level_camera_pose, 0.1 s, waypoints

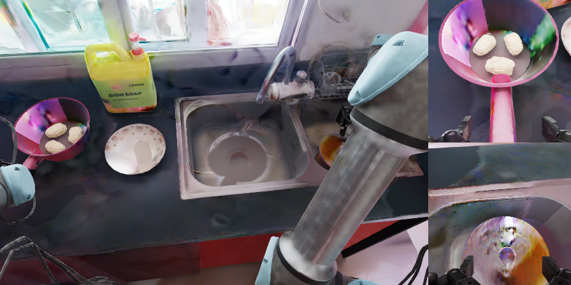R 501 775 537, 0 91 -40, -100 -1 -1, 88. L -511 708 358, 11 91 41, 96 0 -27, 88. Camera 954, 3 84 54, 100 -3 0
R625694384500591460400499499088 L372677340511591541596500473088

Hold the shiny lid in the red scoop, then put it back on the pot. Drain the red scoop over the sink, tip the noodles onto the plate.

R625697385500591458400500498088 L372677340511591540596500473088
